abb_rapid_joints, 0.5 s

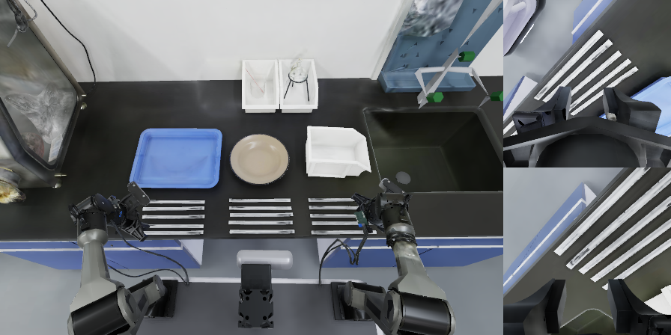R joints -10 72 -42 -9 54 40, 225 -361 116, 20 -16 -97, 70 71 3, 40. L joints 28 68 -45 -14 65 78, 201 349 136, 22 -12 -97, 70 71 7, 38. Camera -82 -7 970, 49 2 -87, 1 -100 -1
T_ROB_R: MoveAbsJ [-9.5,72.0,-42.4,-8.6,53.5,39.9], vmax, fine, tool0;
T_ROB_R: g_MoveTo 39.6;
T_ROB_L: MoveAbsJ [27.6,68.3,-44.5,-13.7,64.8,77.6], vmax, fine, tool0;
T_ROB_L: g_MoveTo 38.4;

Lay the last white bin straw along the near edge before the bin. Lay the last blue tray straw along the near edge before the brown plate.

T_ROB_R: MoveAbsJ [-15.3,68.7,-42.7,-6.3,56.6,25.9], vmax, fine, tool0;
T_ROB_R: g_MoveTo 40.3;
T_ROB_L: MoveAbsJ [35.5,70.8,-44.9,-15.6,66.7,79.4], vmax, fine, tool0;
T_ROB_L: g_MoveTo 39.8;
